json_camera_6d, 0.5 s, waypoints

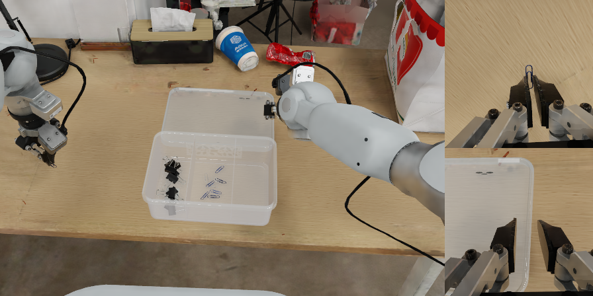R 129 -83 1143, -9 -1 100, 99 6 9, 24. L -382 29 1041, -6 59 80, -58 63 -52, 6. Camera 865, 1 -66 -75
{"right": {"position": [0.129, -0.083, 1.143], "rotation": [0.060, -0.998, -0.007, 0.994, 0.059, 0.087], "gripper": 0.024}, "left": {"position": [-0.382, 0.029, 1.041], "rotation": [0.815, 0.494, -0.304, -0.577, 0.634, -0.515], "gripper": 0.006}}

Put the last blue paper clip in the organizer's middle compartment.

{"right": {"position": [0.128, -0.083, 1.143], "rotation": [0.061, -0.998, -0.007, 0.994, 0.060, 0.086], "gripper": 0.025}, "left": {"position": [-0.226, 0.013, 0.982], "rotation": [0.998, 0.014, -0.066, -0.042, 0.892, -0.451], "gripper": 0.000}}
